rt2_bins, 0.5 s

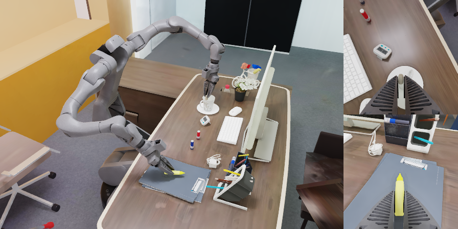R 489 -348 56, 62 19 -76, 29 -96 -1, 22. L 500 336 155, -10 -17 -98, -91 41 2, 15. Camera 901 -1460 1240, -29 77 -56, 94 35 0

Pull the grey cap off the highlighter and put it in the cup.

0 128 128 119 128 127 129 255 127 165 127 159 112 101 255
